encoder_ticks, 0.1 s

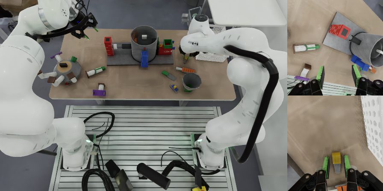R joints 0 14 14 -121 -8 136 38, 572 -296 25, 5 -3 -100, -33 -94 1, 28. L joints 6 -21 -12 -122 -22 115 -29, 504 288 302, 23 -28 -93, 50 -78 36, 56. Camera -192 25 1009, 43 -2 -91, 0 -100 2
2043,2204,2202,674,1961,3595,2483,28,2121,1807,1916,656,1796,3362,1716,56

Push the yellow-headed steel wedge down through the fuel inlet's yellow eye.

2044,2214,2199,672,1956,3609,2485,28,2121,1807,1916,656,1796,3362,1716,56
